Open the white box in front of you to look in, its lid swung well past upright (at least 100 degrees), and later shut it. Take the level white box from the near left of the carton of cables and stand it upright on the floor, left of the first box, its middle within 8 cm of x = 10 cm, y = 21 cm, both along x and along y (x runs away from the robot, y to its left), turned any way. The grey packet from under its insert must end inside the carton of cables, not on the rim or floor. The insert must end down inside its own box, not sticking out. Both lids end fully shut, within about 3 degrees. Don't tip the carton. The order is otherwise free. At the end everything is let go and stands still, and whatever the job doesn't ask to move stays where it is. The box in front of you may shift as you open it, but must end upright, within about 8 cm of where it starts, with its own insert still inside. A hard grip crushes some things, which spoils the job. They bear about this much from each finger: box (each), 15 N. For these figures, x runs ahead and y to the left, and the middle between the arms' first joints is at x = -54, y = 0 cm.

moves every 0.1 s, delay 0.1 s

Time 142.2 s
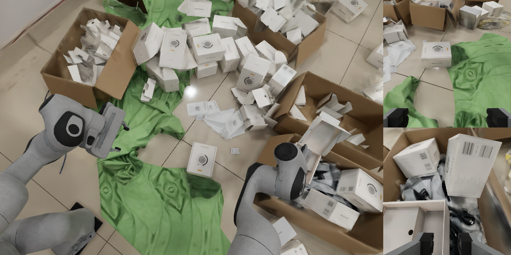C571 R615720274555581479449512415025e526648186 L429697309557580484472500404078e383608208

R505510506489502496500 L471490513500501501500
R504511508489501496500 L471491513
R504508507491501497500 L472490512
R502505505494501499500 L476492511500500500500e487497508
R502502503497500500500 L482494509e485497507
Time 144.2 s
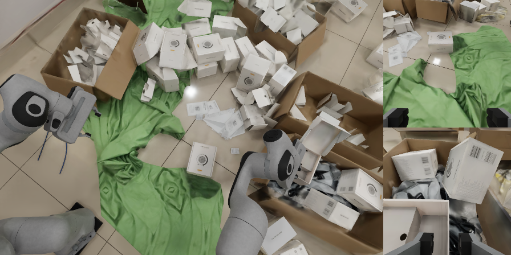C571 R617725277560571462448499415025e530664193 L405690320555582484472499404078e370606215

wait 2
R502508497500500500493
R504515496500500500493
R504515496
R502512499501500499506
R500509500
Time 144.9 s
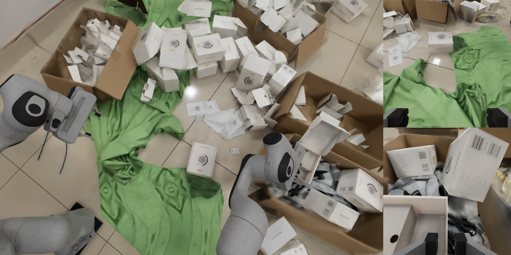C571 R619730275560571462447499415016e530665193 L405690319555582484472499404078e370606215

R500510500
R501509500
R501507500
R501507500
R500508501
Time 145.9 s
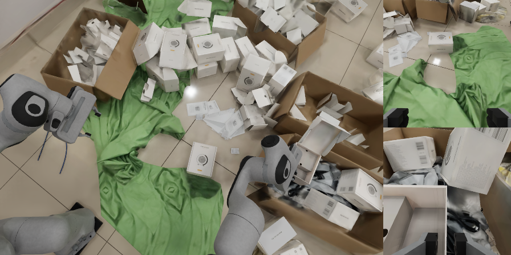C571 R618736275560571463447499415009e529668194 L405690319555582484472499404078e370606215

hold
R501500501499500500505
R500500501499500500505
R500500501500500500505
R500500500500500500505
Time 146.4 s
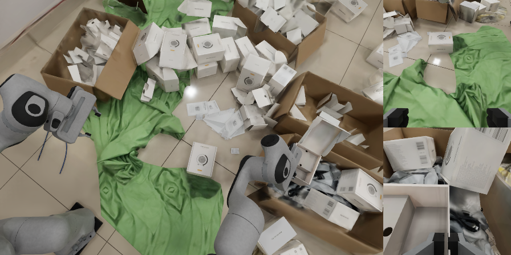C571 R619736275559571462447499415003e529669194 L405690319555582484472499404078e370606215

hold
hold
hold
R500500499500500500496
hold
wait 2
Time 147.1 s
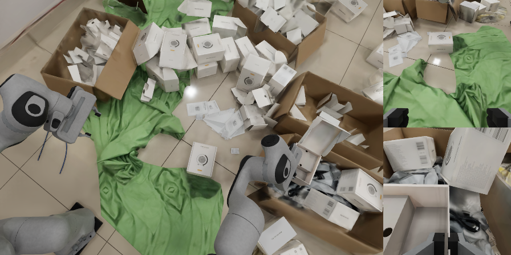C571 R619736275559571462447499415003e529669194 L405690319555582484472499404078e370606215

hold
R499496499498500501509
R498491497496500502500
R497488496494500503500
R498487497495500503500
R499488497495500503500
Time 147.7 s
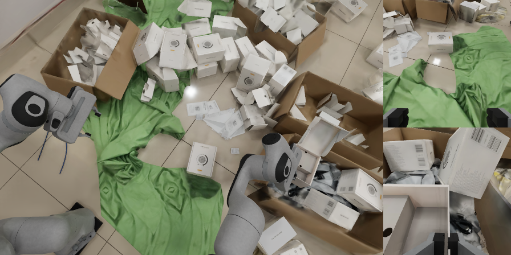C571 R617732274557570457448491415003e529668194 L405690319555582484472499404078e370606215

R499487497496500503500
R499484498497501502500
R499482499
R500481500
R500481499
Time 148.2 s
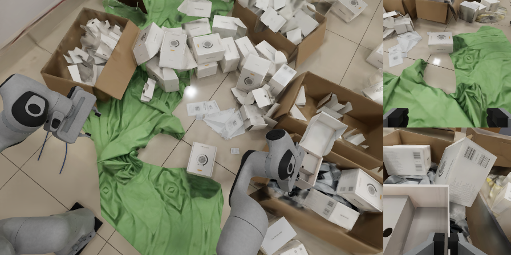C571 R617725272554570454448486416003e531665193 L405690319555582484472499404078e370606215

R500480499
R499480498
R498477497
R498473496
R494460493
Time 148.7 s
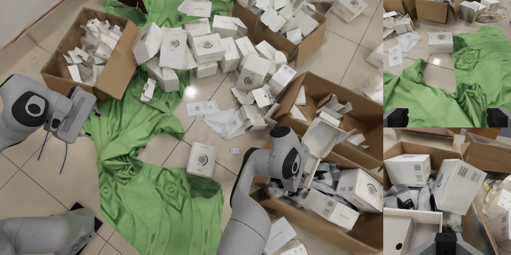C571 R616713272555570454448486416000e530661192 L405690319555582484472499404078e370606215

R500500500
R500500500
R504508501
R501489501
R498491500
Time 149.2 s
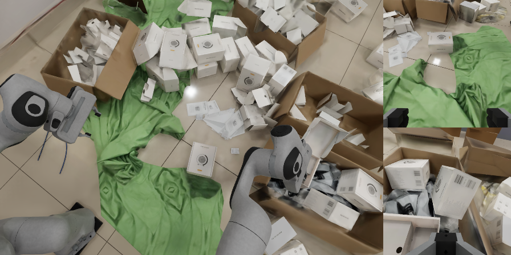C571 R616708271555570454448486416000e529659191 L405690319555582484472499404078e370606215

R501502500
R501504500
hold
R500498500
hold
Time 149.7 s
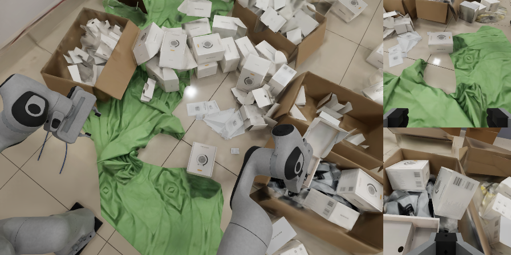C571 R616709271555570454448486416000e529658191 L405690319555582484472499404078e370606215

hold
hold
hold
hold
R500509501503500499526
R499518501505500497526
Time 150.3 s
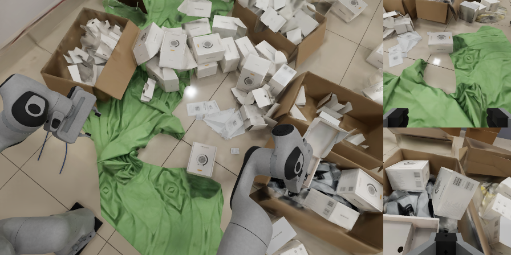C571 R616710271555570455447487416012e529658191 L405690319555582484472499404078e370606215

R499516499504500498514
R498512498503500499500
R499508500503500499500
R500513500504500498500
R498513500503500498500
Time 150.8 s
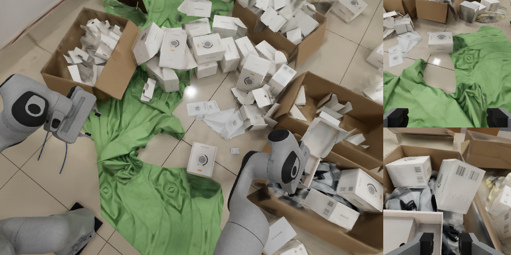C571 R616717271557571459447494416025e526657191 L405690319555582484472499404078e370606215

R499508500
R500505499502500499500
R501506500
R499508499502500499500
R499507500
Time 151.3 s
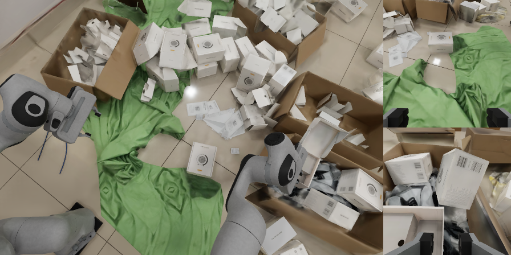C571 R615721271559571461446498416025e524658191 L405690319555582484472499404078e370606215

R500505500502500499500
R500503499
hold
hold
hold
